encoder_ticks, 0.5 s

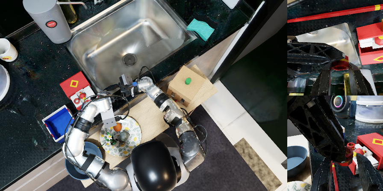R joints -61 -10 30 56 45 -7 65, 353 92 96, 5 100 5, 100 -5 -1, 34. L joints -105 56 -81 9 17 -45 -73, 346 98 111, 49 -3 -87, 7 100 0, 23. Camera 4 45 1070, 29 -10 -95, -33 -95 0
1351,1939,2391,2680,2560,1969,2782,34,854,2686,1126,2147,2240,1538,1223,23

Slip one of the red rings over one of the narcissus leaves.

1356,1939,2392,2679,2560,1967,2785,0,855,2687,1126,2150,2243,1537,1225,0
